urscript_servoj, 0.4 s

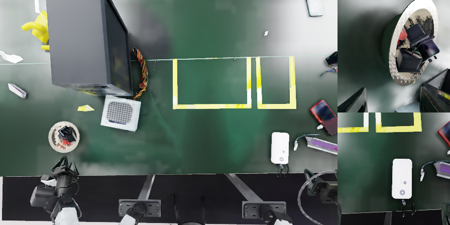R joints -13 76 99 -83 -6 -10, 277 -353 326, 51 0 -86, -1 -100 0, 98. L joints 64 97 53 -9 31 -57, 251 634 94, 69 24 -68, 63 25 73, 51. Camera 463 143 962, 2 2 -100, 0 -100 -2
servoj([-0.2275, 1.3309, 1.7214, -1.4449, -0.1122, -0.1830]) # right
rq_move(0) # right
servoj([1.1216, 1.6864, 0.9276, -0.1641, 0.5402, -0.9978]) # left
rq_move(122) # left

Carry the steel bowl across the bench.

servoj([1.1091, 1.7355, 0.9390, -0.1192, 0.5334, -1.0104]) # left
rq_move(124) # left
